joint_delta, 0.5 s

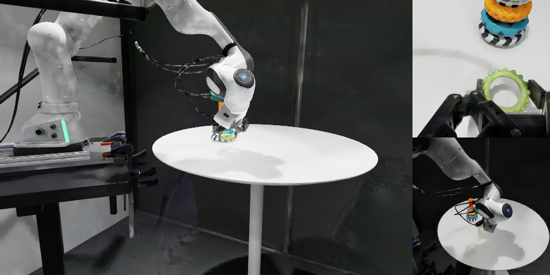R joints -12 43 -8 -105 63 119 36, 600 -42 59, 14 71 -69, 99 -17 2, 65. Camera 119 -1203 345, 31 92 -23, 95 -32 0

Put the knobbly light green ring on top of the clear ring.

R554336488457417446635460
